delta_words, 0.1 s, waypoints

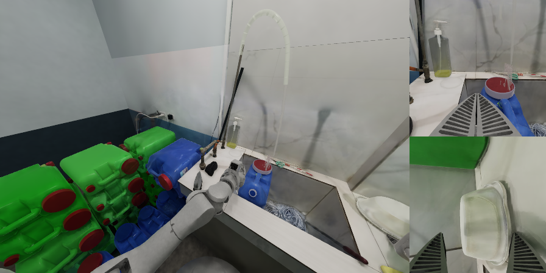R 826 567 225, 73 30 62, -23 95 -19, 119. L 220 494 498, 54 31 78, 82 0 -57, 0. Base. Camera 637, 0 50 87, 100 0 0

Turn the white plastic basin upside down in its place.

R left 30 up 17 near 24 tipaway 0 open 1 L right 0 tipaway 0 B500500500
